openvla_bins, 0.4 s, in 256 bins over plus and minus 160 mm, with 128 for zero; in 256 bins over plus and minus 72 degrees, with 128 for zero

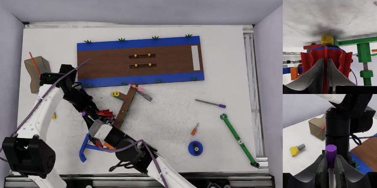R -186 72 609, -82 -57 3, 57 -82 7, 12. L -196 75 783, 41 41 81, 66 -75 4, 3. Camera 841, 1 -13 -99

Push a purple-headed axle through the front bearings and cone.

122 125 123 127 130 128 0 127 127 129 128 128 128 0
